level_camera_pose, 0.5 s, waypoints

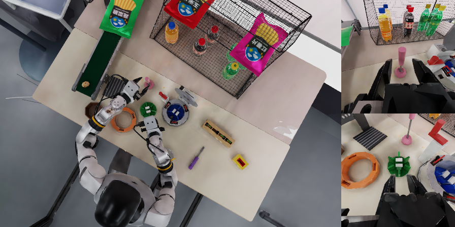R -89 1211 86, -19 71 68, 96 0 27, 23. L -115 1156 246, 65 37 67, 72 0 -70, 44. Camera 1268, 0 100 9, 100 0 0
R478803272481571568596500527023 L471789312565537567572500430044

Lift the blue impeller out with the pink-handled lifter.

R478803272481571568596500527024 L474791315564538566572500430044
